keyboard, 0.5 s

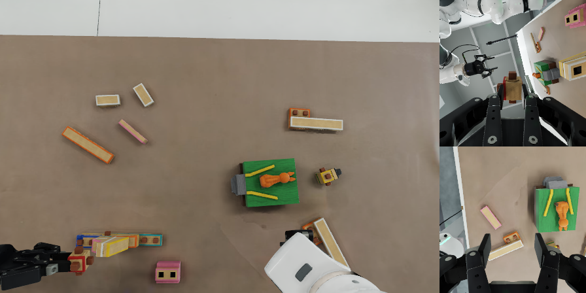R 134 535 -131, -5 100 1, 0 -1 100, 58. L -293 604 -145, 100 10 1, -10 96 26, 31. Camera 864, 2 99 15, 100 -2 0

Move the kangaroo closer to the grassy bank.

R> a63 f11 s2 j2 L> a21 f14 k8 q1 l4 x31
